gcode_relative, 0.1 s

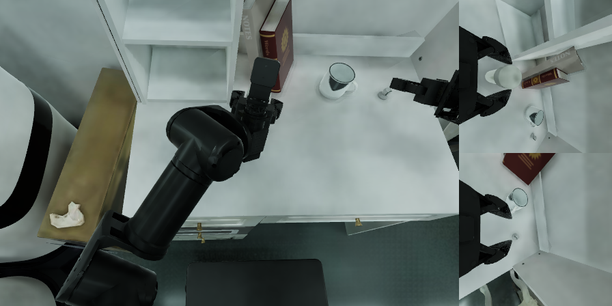R 597 -350 166, 72 -14 -68, -19 -98 1, 61. L 560 63 150, 77 -23 -59, -28 -96 0, 70. Camera 151 186 719, 40 -7 -91, -3 -100 6

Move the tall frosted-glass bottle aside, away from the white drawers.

T1 G91 G1 X0.0 Y0.0 Z0.0 A0.0 B0.0 C0.0 S61.7
T2 G91 G1 X-0.7 Y0.8 Z-1.4 A0.2 B0.2 C-0.1 S46.7
